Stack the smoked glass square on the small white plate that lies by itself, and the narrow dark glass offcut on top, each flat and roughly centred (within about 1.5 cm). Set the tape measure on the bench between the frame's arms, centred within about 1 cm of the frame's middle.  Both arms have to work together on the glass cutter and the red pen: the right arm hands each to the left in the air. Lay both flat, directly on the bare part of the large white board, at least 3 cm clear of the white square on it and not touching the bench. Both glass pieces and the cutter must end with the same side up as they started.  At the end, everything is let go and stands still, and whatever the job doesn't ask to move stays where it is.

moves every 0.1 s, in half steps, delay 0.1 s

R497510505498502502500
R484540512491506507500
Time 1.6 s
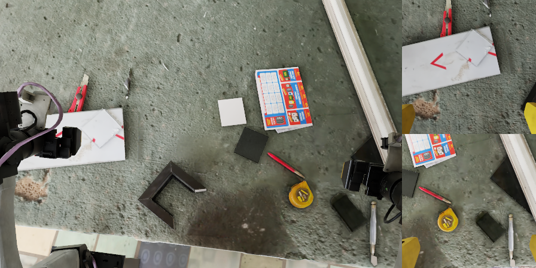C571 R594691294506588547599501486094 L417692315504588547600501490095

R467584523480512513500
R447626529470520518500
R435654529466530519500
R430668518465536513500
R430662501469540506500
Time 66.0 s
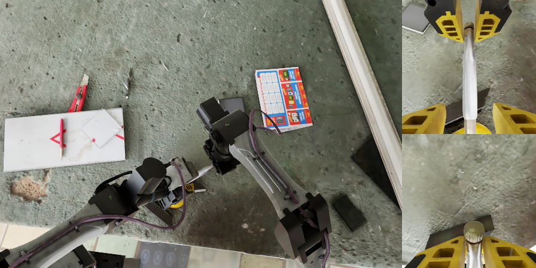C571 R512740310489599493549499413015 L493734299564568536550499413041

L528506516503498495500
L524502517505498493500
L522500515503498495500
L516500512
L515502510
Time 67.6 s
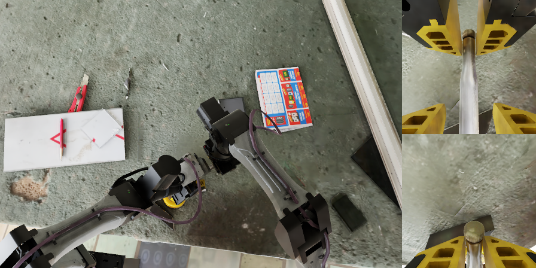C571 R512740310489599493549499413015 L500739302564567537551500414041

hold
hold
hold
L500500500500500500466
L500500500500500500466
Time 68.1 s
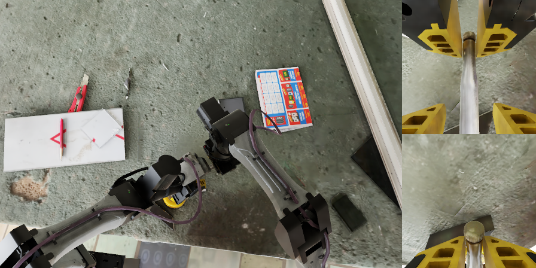C571 R512740310489599493549499413015 L500739303565566538551500414033

L500502500500500500482
L500502500500500500493
L500502500500500500493
L500502500500500500493
R500500500500500502525
R498502500500500502525
R500500500500500500519
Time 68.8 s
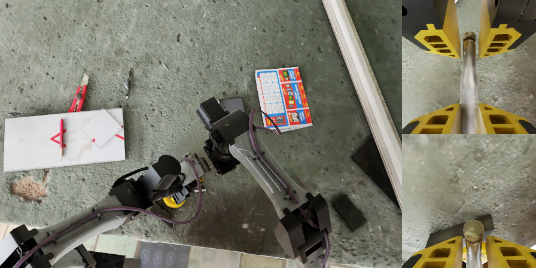C571 R511740310488599492549499413029 L500739303565566538551500414015

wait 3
R511486505
R520470511
R538452515500498500500 L487500492
R560446514500496498500 L474500483
R582466495501486496500 L450500471
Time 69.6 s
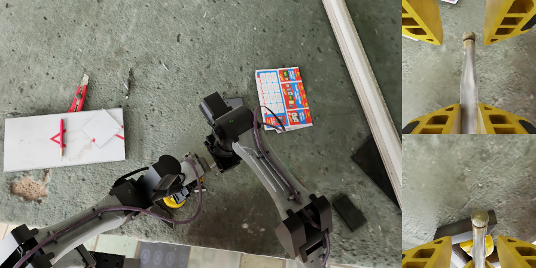C571 R513735313486599495549502413038 L500739303565566538551500414015

R592480477503474494500 L431496465
R594488463511462494500 L417496467500492498490
R591482470522452497500 L408502474500486500490
R588488476528448498540 L403512485498476502490
R587494484532444498540 L401516497497468505490
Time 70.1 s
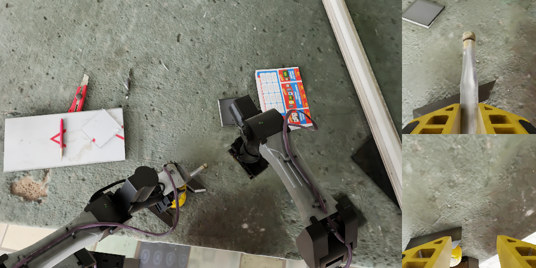C571 R531734307490599492561499421047 L487737297565563542555500416015

R585502486532444496522 L399520512495460505490
R583502489532442496500 L398522520494456503490
R584502491532442496500 L398524524494452503490
R584502491534442495500 L398524524494452503490
R585502488534442495500 L401520526496452503490
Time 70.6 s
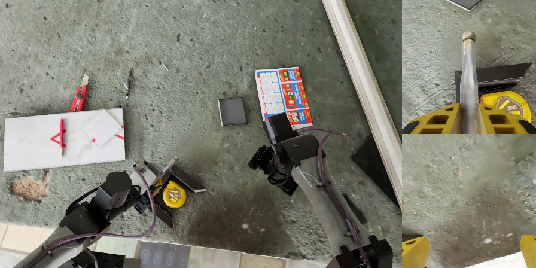C571 R548736300492600501582507443078 L470738301553562557574499432014

R583502487531440494500 L399520526496452503490
R581502489531440494500 L399522526496452503490
R579506487531438494500 L400522524496452503490
R579508485531438494500 L400522524496454501490
R577506486531438494500 L402520523496454501490
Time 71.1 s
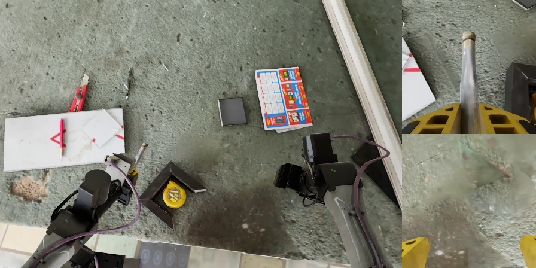C571 R566739294492599513595511471078 L452740307534562571591499458014

R573504486532436496500 L402518523496454501490
R571504486532436496500 L406516523498454500490
R571506484530434496500 L406516525500454500490
R569506485532432496500 L405516527500454500490
R567506485532432496500 L405512527502454500490
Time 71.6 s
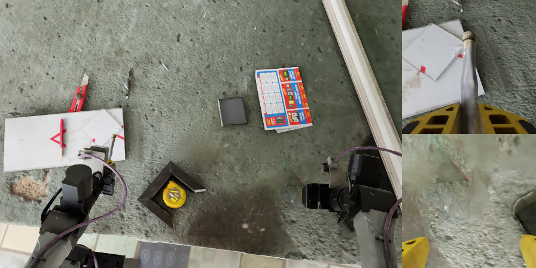C571 R583742288489597522599511501078 L433742313512563577599498487014

R564506483532430496500 L405508529504454499490
R562506483531430494500 L405504529504454499490
R560508484531432494500 L405504531504452499490
R552512485528438496500 L405500531506452499490
R546512486524446499500 L404490537510452499490
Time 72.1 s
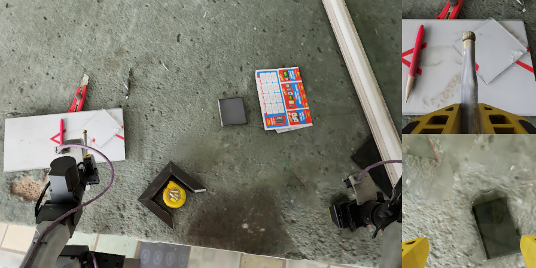C571 R600744282483594530595507532078 L416747317489565575599498516014

R535506491520456499500 L401478542512452500490
R531498494518466500500 L401474544514450502490
R524492499516476498500 L401476542512450502490
R520492499514484500500 L398480538512450502490
R506492501510488501500 L396482536510448503490
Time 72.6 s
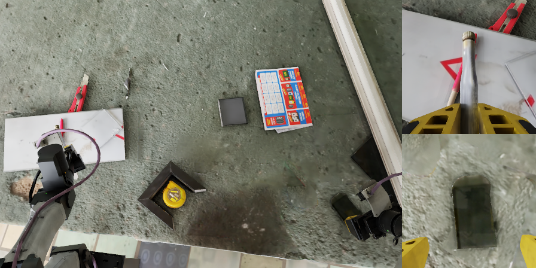C571 R609747279479592532587503549078 L399749324468564570590497544014

R499490504508492503500 L396484534510448503490
R495490507508494503500 L397484532508450503490
R495488509508496503500 L403486527508454503490
R495490507506496503500 L426486518506466503490
R495490507507498505500 L437490513506474503490
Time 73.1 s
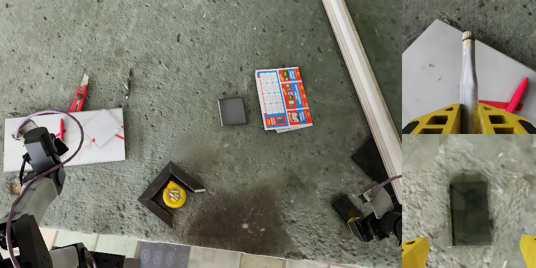C571 R611747279478592533585501552078 L382749330450563560575495567014

R495492507506498503500 L443492510504478501490
R496494503 L445494510502480502490
R496498501 L449492509503484504490
L457492508501488504490
L462494505501490504490
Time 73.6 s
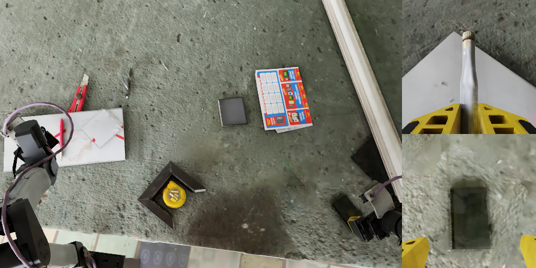C571 R610746280477590536585501553078 L374749333445562556568494573014

L464494505500492502490
L472492502500494502490
L472492502
L475494505
L473498506
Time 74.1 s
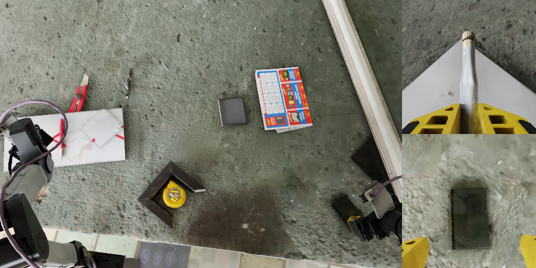C571 R610746280476590536585501553078 L370749334443561554565494576014

L478498505
L484496504
L490494503
L490494503
L490494503
L490494503
L490496503
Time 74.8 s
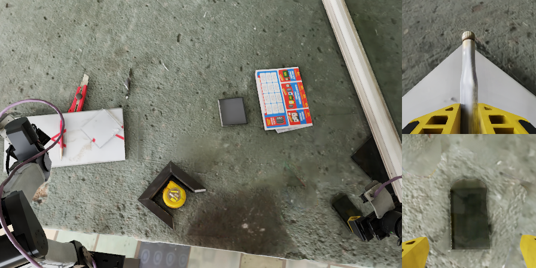C571 R610745280477590536585500553078 L367749334442561554564493576014

L494500501
hold
hold
hold
hold
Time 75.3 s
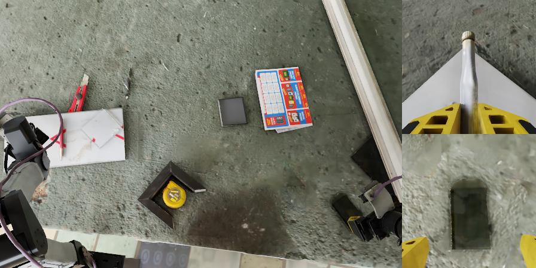C571 R610746280477590536585501553078 L367748335442561554565494576014

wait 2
R502512498 L502510498500498500490
R499524496 L502522498500496500490
R497546496 L502534498500494500490
R502558500 L501542496500492500490
R507544505 L503532492500492502490
R508544513 L502528488500492502490
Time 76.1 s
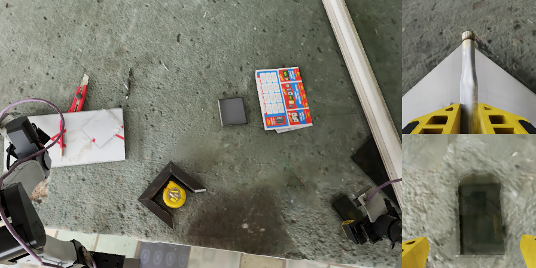C571 R607752277475590534585504553078 L366753335442562553564495577014

R509542519 L503524490502494502490
R505544520 L505524491
R503540520 L505526491
R503532522 L507524489
R503528520 L505520491
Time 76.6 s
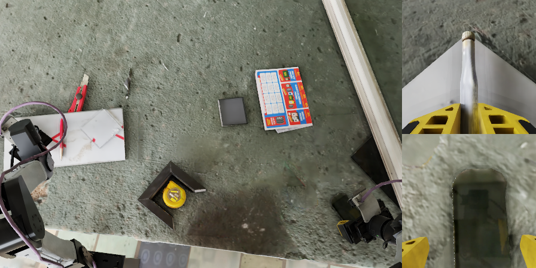C571 R607759278475590535585502553078 L366756335441561552563494577014

R502522516 L507516489
R502522514 L507516489
R500522512 L506518487
R500522512 L506518487
R499520510 L506516487
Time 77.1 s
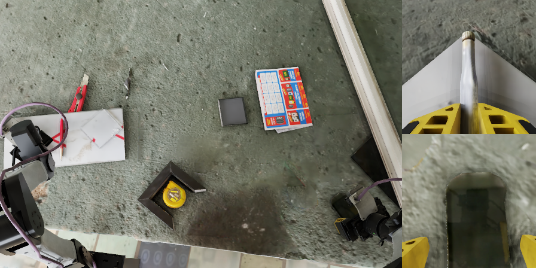C571 R607762280476590536585501553078 L365758336441561553563494577014

R499520510 L506514487
R499516508 L506512487
R501514508 L506512487
R501510506 L508512487
R501510506 L507512489
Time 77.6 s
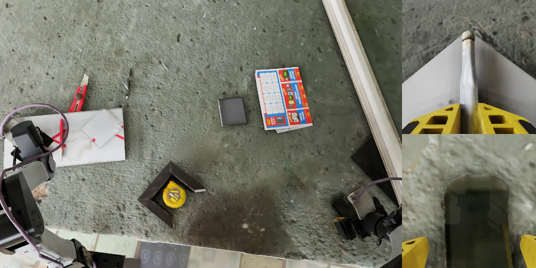C571 R607764281477590536585501553078 L365758335440560553563494578014

R501510506 L507510491
R501510506 L507512491
R501508504 L507512493
R503504504 L507512493494502497490
R502500502 L507512495494502497490
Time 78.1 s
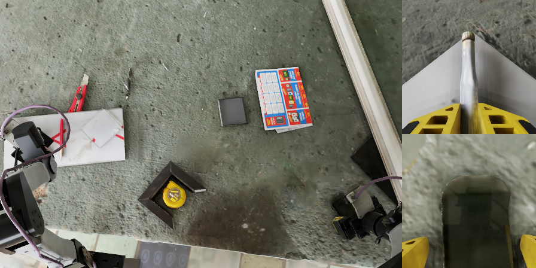C571 R607765281476590536585501553078 L365758335438559552561493579014

L507512495494502497490
L507512495494502497490
L507512495494502497490
L503508495
L502504498
L502504498
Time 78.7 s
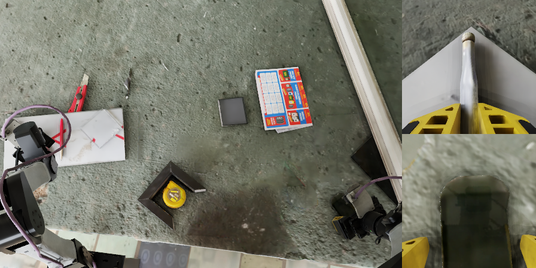C571 R607765281477590536585501553078 L366759334439560552561494579014

L502504498
L502504498
L502504498
L502504498
L500504498
L500504498
R500500500498500500466 L500502498500500500522
R500500500498500500466 L500502498500500500522
R498500498498500502482 L498500498500500500517
R498500498500500502488 L497492508506502501500
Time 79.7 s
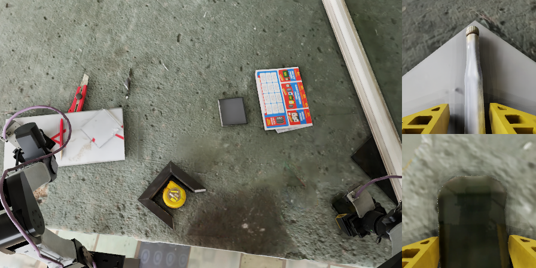C571 R607765282477590536585501553058 L366760333439562549561496579034

R498500498500500502488 L497492508506502501500
R498500498500500502488 L497492508506502501500
R498482500 L497474510
R500462502 L496458513
R494434513 L495428511
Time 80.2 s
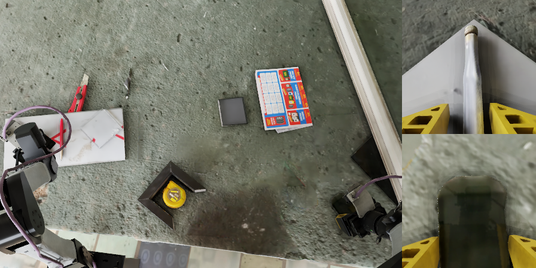C571 R607764282476591535585502553058 L367760333440562550561496579034

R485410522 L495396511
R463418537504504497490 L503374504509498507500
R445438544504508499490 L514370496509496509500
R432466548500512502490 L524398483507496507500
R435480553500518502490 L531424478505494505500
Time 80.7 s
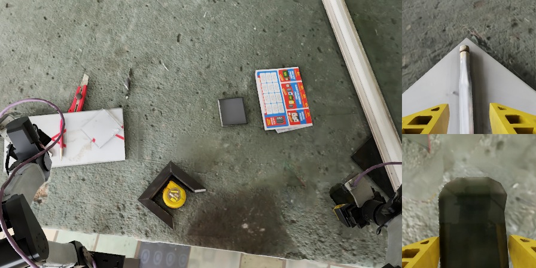C571 R601753288476591534584502554051 L370747332443564552564494577035

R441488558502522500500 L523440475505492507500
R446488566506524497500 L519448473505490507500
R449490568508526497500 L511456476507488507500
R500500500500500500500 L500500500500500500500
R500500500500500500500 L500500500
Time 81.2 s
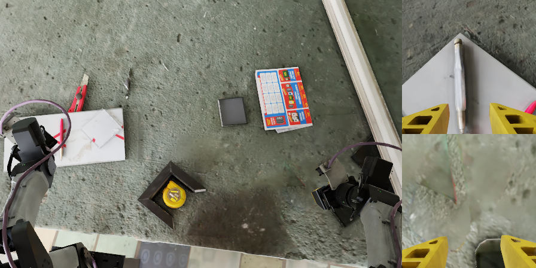C571 R586753297477592532586504550045 L377741329445565552566495575035

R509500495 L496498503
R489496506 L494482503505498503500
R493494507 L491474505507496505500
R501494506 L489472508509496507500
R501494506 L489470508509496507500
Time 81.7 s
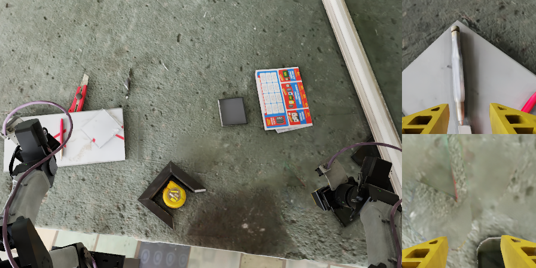C571 R587754296477592531587505550045 L379745328448569551567496574035

R501494506 L487470508509496507500
R501494506 L487470508509496507500
R501474508 L489470510509496507500
R502456512 L489472510509496507500
R503424510 L491476509509496507500
R505400503 L493482507507498505500
R521426477504498499500 L497488505
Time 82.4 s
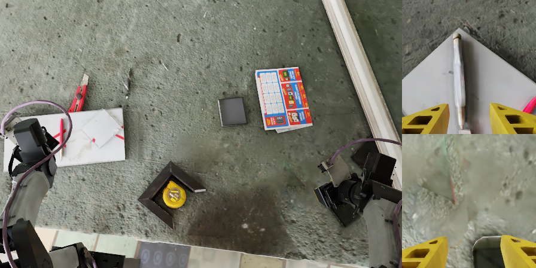C571 R588748298477592532587504550045 L378743329446566552566495575035

R538466452504496501500 L498494502
R546514437500494502500
R542536440502490502500
R519532459502486502500
R516524472506486501535
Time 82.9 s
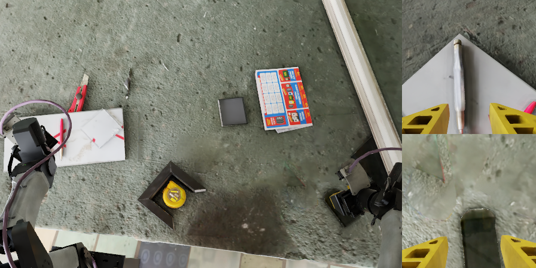C571 R597744291478592534588503548045 L377741329445564553566494575035

R516518482510488501535
R517522479508490501519
R516522482506492501500
R513518488506492501500
R509518491506492501500
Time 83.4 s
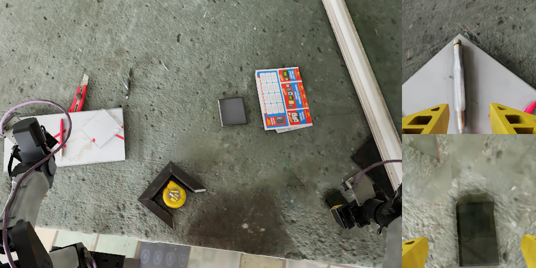C571 R601748286478591535586501551079 L377741329445564553566495575035

R507518489504494501500
R503514492504494501500
R503514492504496501500
R503514492505496503500
R505516489
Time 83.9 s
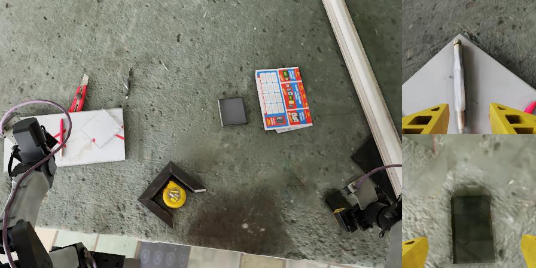C571 R603750285478591536585500553079 L377741329445564553566495575035

R501512494
R497510496
R494506497
R494506497
R494506497
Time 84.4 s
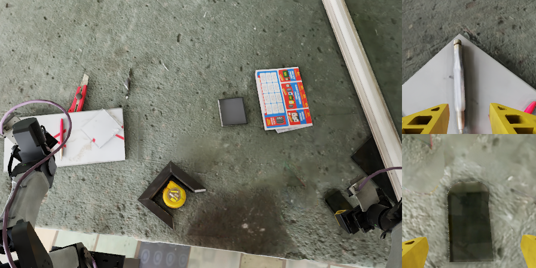C571 R604751284478590537585499553079 L377741329445564553566495575035

R493506495
R495506497
R496504499
hold
hold
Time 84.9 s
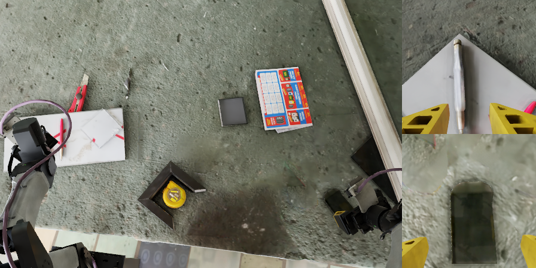C571 R603751284476590537584500554079 L377741329445564553566495575035

hold
hold
R501512496
R503524494
R503540494
R504546499
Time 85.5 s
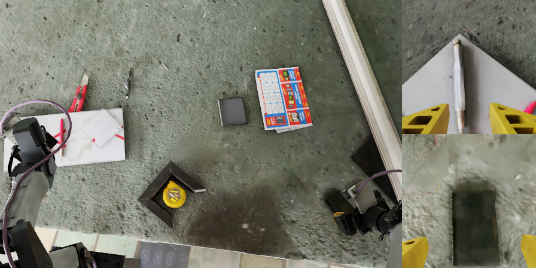C571 R603754283475590537584501554079 L377741329445564553566495575035

R507538505
R508530511
R506522513503500495500
R504520514
R501514510
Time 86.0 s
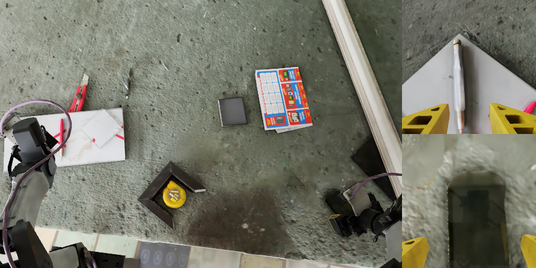C571 R603761283475590536584502554079 L377741329445564553566495575035

R501514510
R497514510
R495514511
R495512509
R497512508
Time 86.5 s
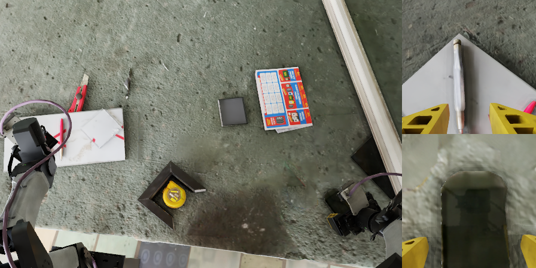C571 R603764284475590537584501555079 L377741329445564553566495575035

R499508506
R499506504
R499504504
R499504504
R499504504
R498504502
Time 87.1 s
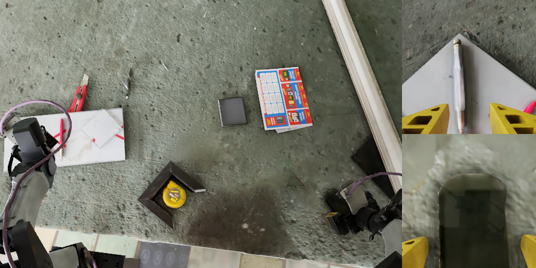C571 R603765285475589538584500554079 L377741329445564553566495575035

R498504502
R500504500
R500504498
R501504496
R501504496
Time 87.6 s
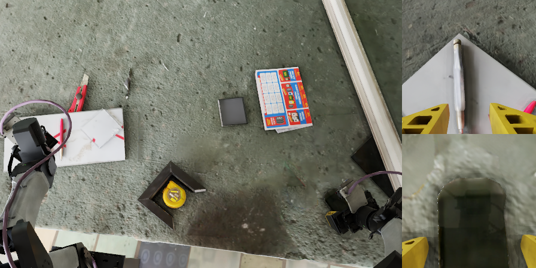C571 R602765285475589538584501554079 L377741329445564553566495575035

R501504496
R501504496
R502504498498500498466
R502504498498500498466
R501504496498500498481
R501504496498500498488
R501504496498500498488
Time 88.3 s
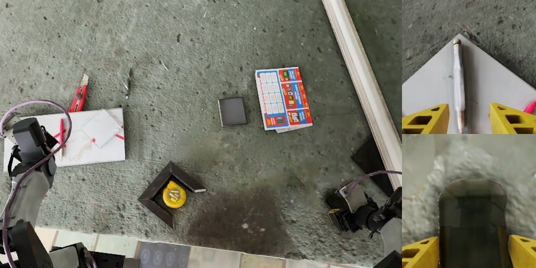C571 R602765286475589538584501554058 L377741329445564553566495575035

R501504496498500498488
R504486497
R504468501
R497440506
R492412515
R472410534504506497490
R456422546506510499490
R440452550503514504490
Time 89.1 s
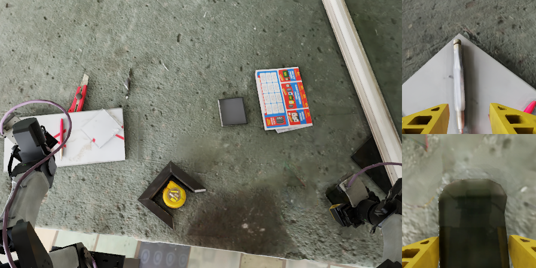C571 R600757289477591535583500555058 L377741329445564553566495575035

R441466554503518504490
R448470564506522501490
R453470573510524499490
R456470579512526498490
R456470581512526500490
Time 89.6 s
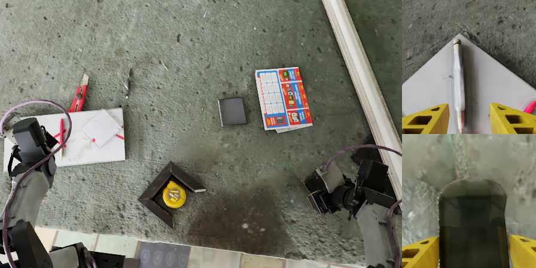C571 R585756296478592532586503552058 L377741329445564553566495575035

R455470585512526500490
R456470589514526500490
R454468591516526500490
R454468591516526500490
R452466591516526500490
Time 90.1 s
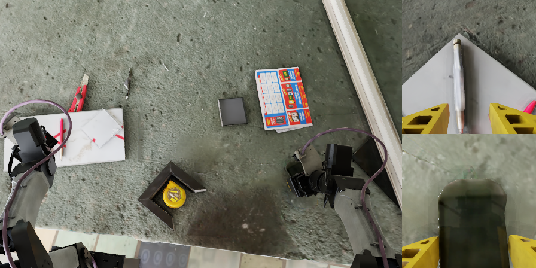C571 R572757307482593533590502544058 L377741329445564553566495575035

R450466592516524502490
R448466592516524502490
R448466590516524502490
R448466590514522502490
R446464590514522502490
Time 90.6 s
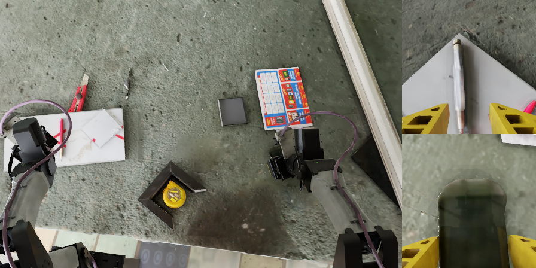C571 R560758319487593535594500535058 L377741329445564553566495575035

R446464590515522504490
R445466584515522504490
R444470580512522502490
R444470578510522503490
R444472576508520503490
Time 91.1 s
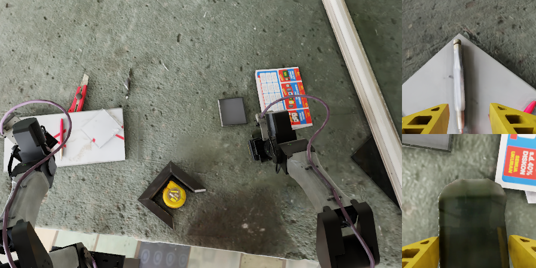C571 R546758332490592538596499527058 L377741329445564553566495575035

R445470574508520503490
R447472572508520503490
R452472565508518501490
R470472548506516501490
R478472543506514501490
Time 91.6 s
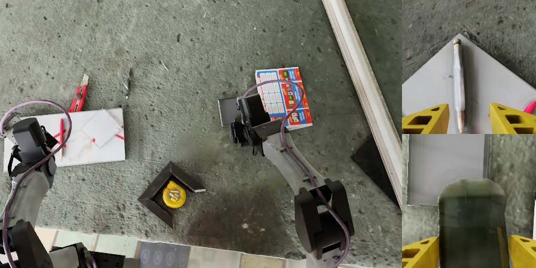C571 R534758344493591540598499519058 L377741329445564553566495575035

R481472541506512501490
R480470543506510503490
R479472537506506503490
R484470532506506501490
R488470530508504501490
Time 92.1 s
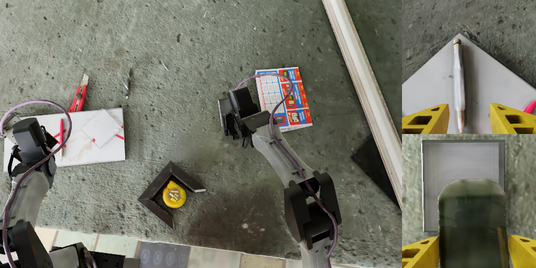C571 R529759349495592540599499514058 L377741329445564553566495575035

R490470530508504501490
R493472525508504503490
R492470527508504503490
R492470529508504503490
R490468532508502503490
